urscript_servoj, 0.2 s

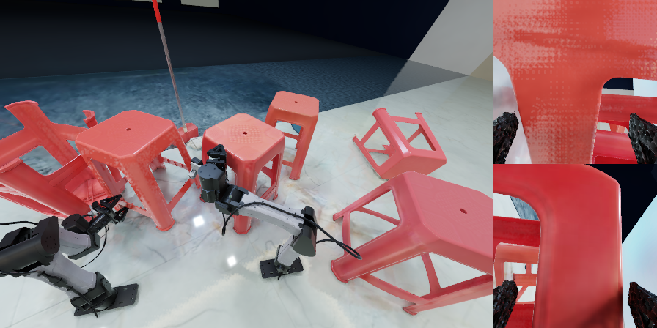R joints 59 89 86 1 72 -91, 336 -113 438, 97 -24 -1, 1 3 100, 93. L joints 25 103 22 71 53 -82, 373 381 123, 87 -49 -9, 9 -4 100, 93. Camera -135 -100 879, 68 -17 -72, -17 -98 8
servoj([1.0278, 1.5503, 1.5076, 0.0256, 1.2621, -1.5831]) # right
rq_move(1) # right
servoj([0.4334, 1.8009, 0.3837, 1.2432, 0.9324, -1.4307]) # left
rq_move(3) # left

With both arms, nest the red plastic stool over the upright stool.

servoj([1.0260, 1.5463, 1.5121, 0.0241, 1.2560, -1.5841]) # right
servoj([0.4312, 1.7954, 0.3801, 1.2259, 0.9326, -1.4260]) # left
rq_move(0) # left
